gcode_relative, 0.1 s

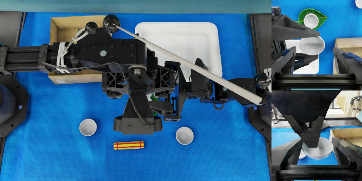R 7 -7 202, 2 100 -2, 100 -2 -1, 53. L -2 -1 235, 1 -2 -100, -1 100 -2, 69. Camera -167 5 798, 28 0 -96, 2 -100 0

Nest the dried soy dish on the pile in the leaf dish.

T1 G91 G1 X0.0 Y0.3 Z-0.2 A0.0 B0.0 C0.0 S12.4
T2 G91 G1 X0.2 Y0.3 Z-3.1 A0.0 B0.0 C0.0 S70.2
